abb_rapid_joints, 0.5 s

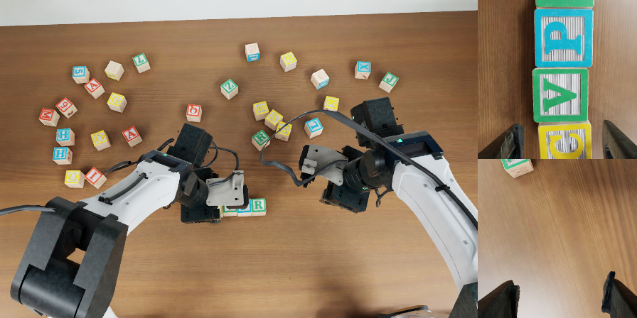R joints 9 86 59 -55 -16 -59, 274 -154 120, 9 31 -95, 94 -34 -2, 55. L joints -24 103 54 -33 17 64, 266 71 26, -1 -33 -95, -100 -2 2, 49. Camera 32 18 912, 36 0 -93, -3 -100 -1
T_ROB_R: MoveAbsJ [9.0,85.6,59.1,-54.7,-16.5,-59.3], vmax, fine, tool0;
T_ROB_R: g_MoveTo 54.8;
T_ROB_L: MoveAbsJ [-24.5,103.4,54.5,-33.3,16.8,63.9], vmax, fine, tool0;
T_ROB_L: g_MoveTo 49.3;

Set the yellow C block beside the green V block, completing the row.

T_ROB_R: g_MoveTo 55.5;
T_ROB_L: MoveAbsJ [-18.8,88.1,56.7,-45.6,16.6,61.7], vmax, fine, tool0;
T_ROB_L: g_MoveTo 50.1;
